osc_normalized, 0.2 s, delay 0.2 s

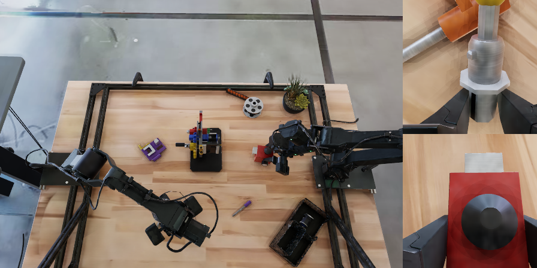R 57 -221 62, 10 60 -79, 99 -17 0, 46. L -182 108 28, 9 7 -99, 60 -80 0, 18. Camera -300 14 1030, 41 1 -91, 1 -100 0

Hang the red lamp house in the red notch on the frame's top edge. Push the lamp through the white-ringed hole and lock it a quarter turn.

[0.000, 0.000, 0.073, 0.000, 0.000, 0.000, 0.98, 0.003, -0.004, 0.076, 0.000, 0.000, 0.000, 1.00]
